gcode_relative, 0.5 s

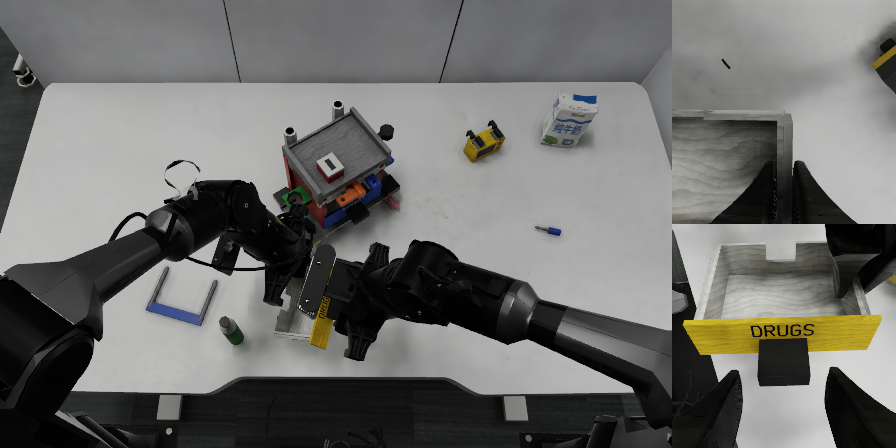R 189 6 151, 15 33 -93, 97 -23 8, 44. L 257 61 104, -2 -41 -91, 97 -22 8, 7. Camera -14 16 840, 43 1 -90, 2 -100 0

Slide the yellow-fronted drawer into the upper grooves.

T1 G91 G1 X1.7 Y4.4 Z-11.9 A0.3 B0.3 C0.6 S44.7
T2 G91 G1 X0.0 Y0.0 Z0.0 A0.0 B0.0 C0.0 S0.0
